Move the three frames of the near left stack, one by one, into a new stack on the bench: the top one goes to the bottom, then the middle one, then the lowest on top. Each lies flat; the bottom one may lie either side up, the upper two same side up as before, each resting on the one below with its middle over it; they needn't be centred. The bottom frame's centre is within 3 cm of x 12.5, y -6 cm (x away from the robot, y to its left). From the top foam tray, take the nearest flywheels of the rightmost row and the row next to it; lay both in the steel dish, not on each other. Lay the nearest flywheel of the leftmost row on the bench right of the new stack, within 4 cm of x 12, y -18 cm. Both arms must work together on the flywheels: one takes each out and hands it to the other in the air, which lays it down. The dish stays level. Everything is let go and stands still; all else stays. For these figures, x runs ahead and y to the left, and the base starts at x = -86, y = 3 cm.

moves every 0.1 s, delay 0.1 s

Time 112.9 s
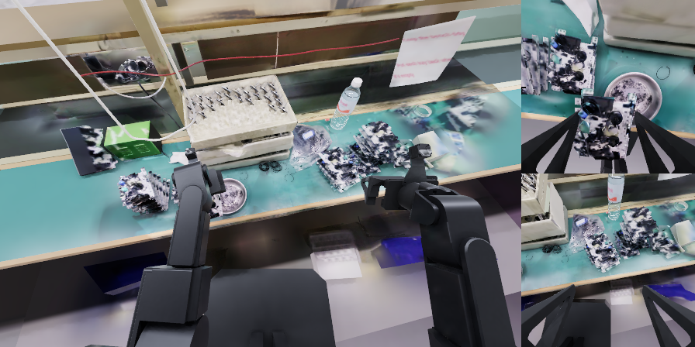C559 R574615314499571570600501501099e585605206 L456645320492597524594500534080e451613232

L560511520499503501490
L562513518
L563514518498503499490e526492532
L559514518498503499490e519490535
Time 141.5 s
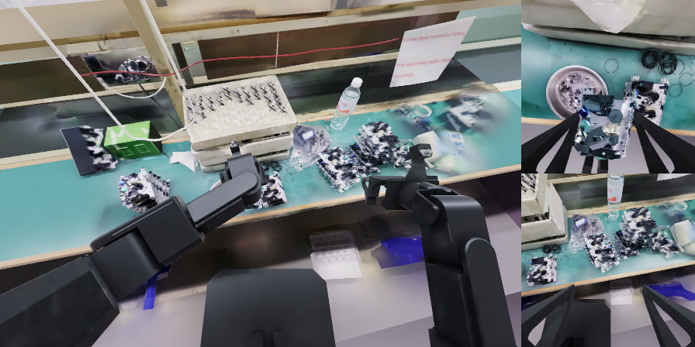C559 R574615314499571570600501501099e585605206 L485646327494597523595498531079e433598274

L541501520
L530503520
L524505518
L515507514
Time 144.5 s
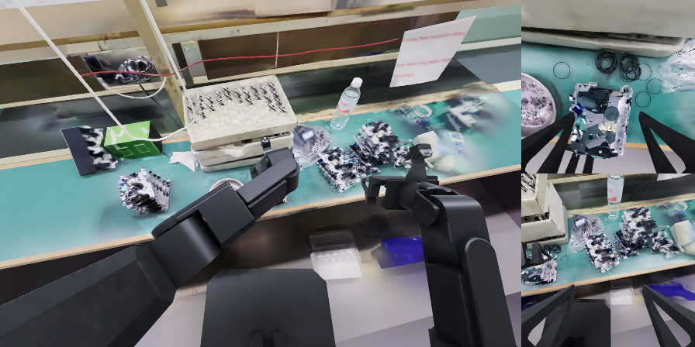C559 R574615314499571570600501501099e585605206 L505653336494597523595499531093e456598279

L497499502
L498495501
L499491500
L501479501502500499500
L500469502503500498500
L503456505505499492500
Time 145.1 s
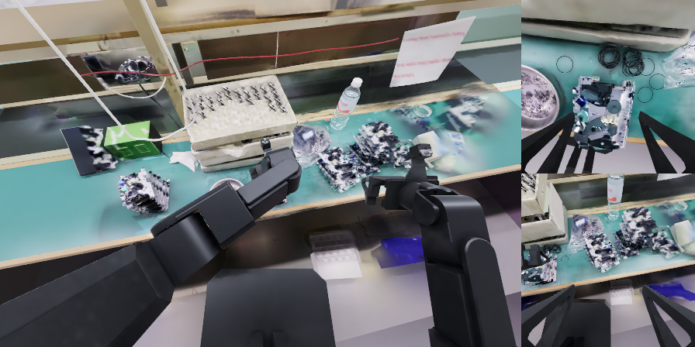C559 R574615314499571570600501501099e585605206 L504649334493598520595500532093e454597280

L506449507506499488500
L506446509508497482500
L505444512509496477500
L504445509507494474500
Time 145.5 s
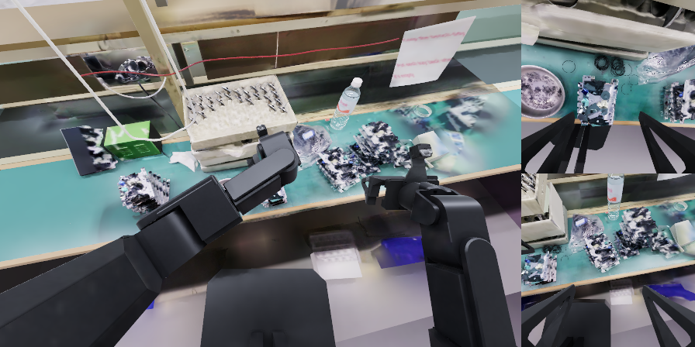C559 R574615314499571570600501501099e585605206 L506634336508596526592483534093e449596281

L503448505506494475500
L502455506505494477500
L500456512505493478500
L497464523504491483500
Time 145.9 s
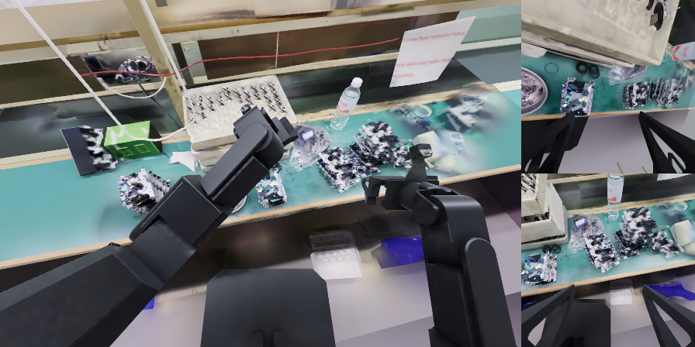C559 R574615314499571570600501501099e585605206 L506613342536586537577451540093e447598278

L497470530503489486500
L496476538501489489500
L491478547500488492500e515485521
L489485549499488495500e514482524
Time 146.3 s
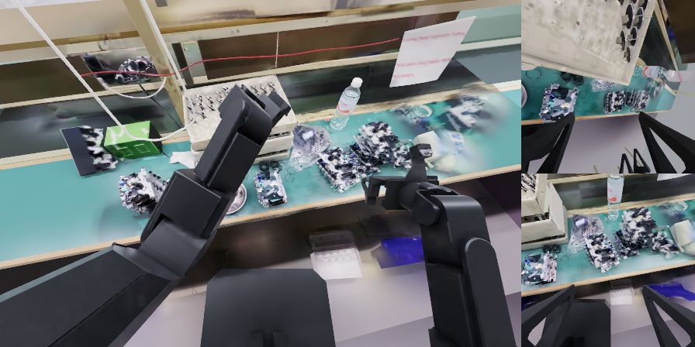C559 R574615314499571570600501501099e585605206 L504605353543579544564439547093e451598279

L490491545499489497500
L495503537497491499500
L497509533496493502500
L499512530495494503500
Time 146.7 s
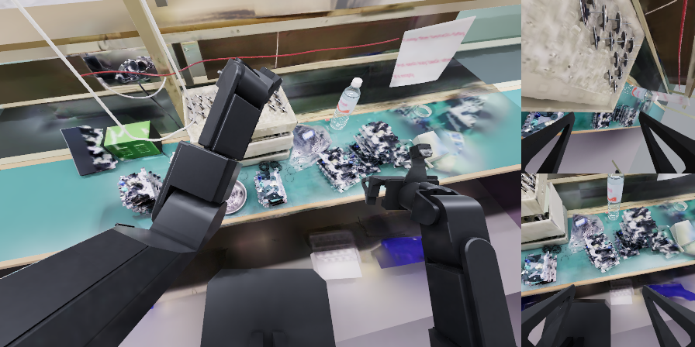C559 R574615314499571570600501501099e585605206 L500602370537578550556438555093e457591287

L499512528496495503500
L500510519496497501500
L500508511496498500500e499488511
L500504506e496493507
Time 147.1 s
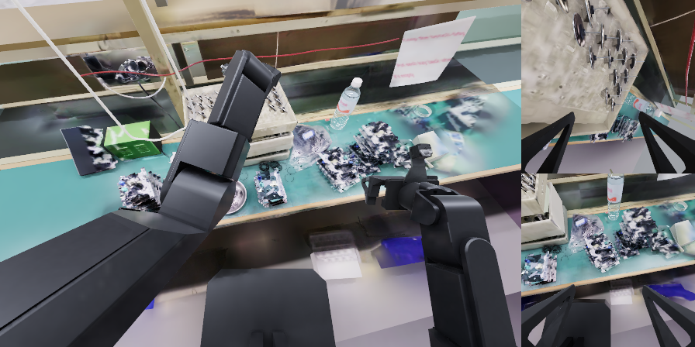C559 R574615314499571570600501501099e585605206 L501607380533582548554443562093e461586293

L497499504
L497498502
L497499501
L497499501
L497499501
L497499501
L498499501
L498499501
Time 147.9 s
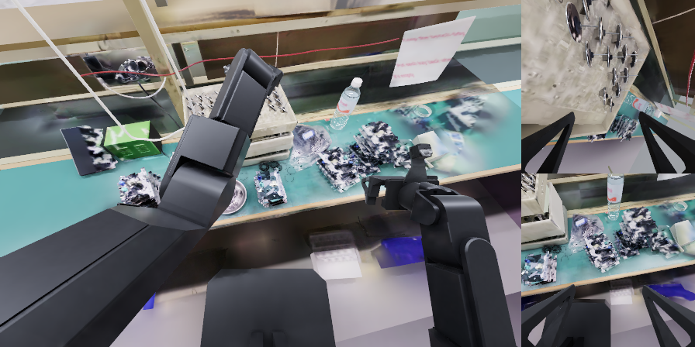C559 R574615314499571570600501501099e585605206 L501607380532582547554443562093e461584294

hold
hold
L500501501500500501460
L500503502500500501460
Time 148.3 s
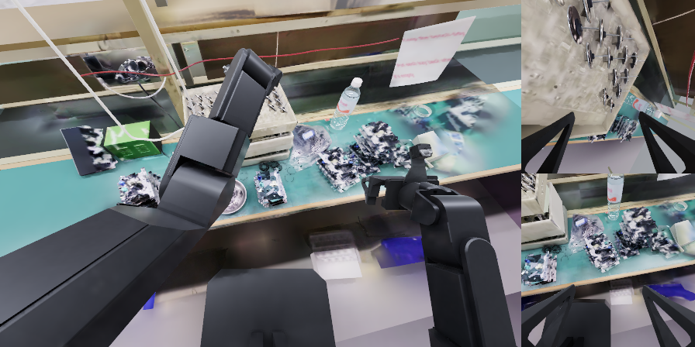C559 R574615314499571570600501501099e585605206 L500607380531582548554443562080e460584294

L501508502498501502460
L502512502497502502467
L504514503497502502484e496492507
L505514503498502501495e496493506
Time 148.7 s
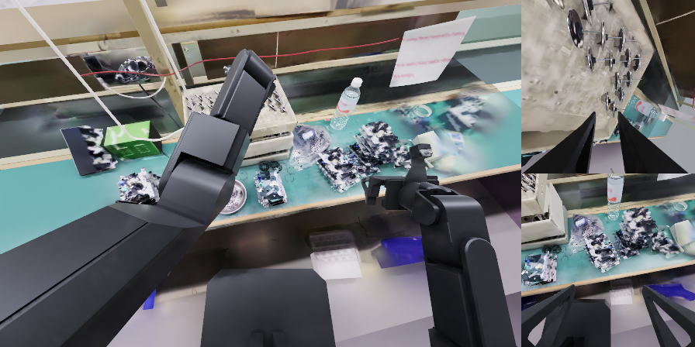C559 R574615314499571570600501501099e585605206 L501610382530583546556445562028e460583295

L500510503
L500509502
L503507502
L506507502
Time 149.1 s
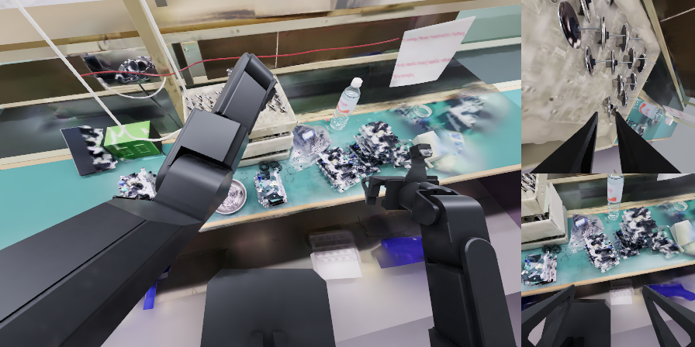C559 R574615314499571570600501501099e585605206 L501613383528585545559447561025e459582297

L507506502
L507507502e498494505
L508507501498500498500e498493505
L502503502
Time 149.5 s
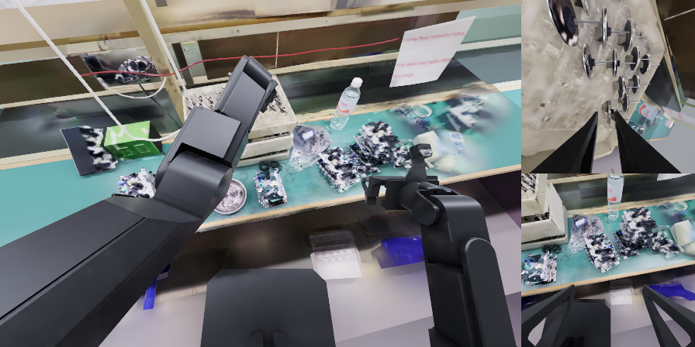C559 R574615314499571570600501501099e585605206 L503616384530584544558447562025e459581298

hold
hold
hold
hold
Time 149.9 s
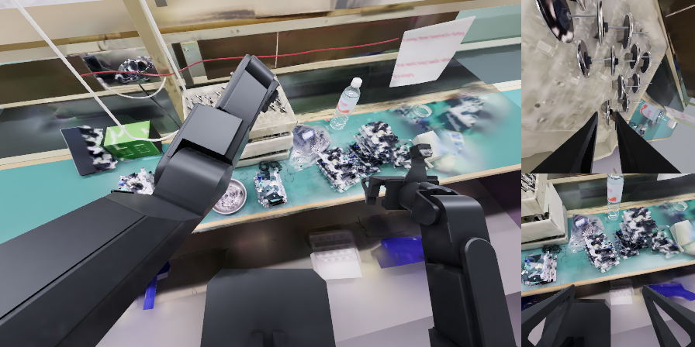C559 R574615314499571570600501501099e585605206 L503616385529585544558448562025e459579298

R500499500500500500467 L501500499500500499475
R500499500500500500467 L502500499500500499475
R500499500500500500480 L501500499500500499488
hold
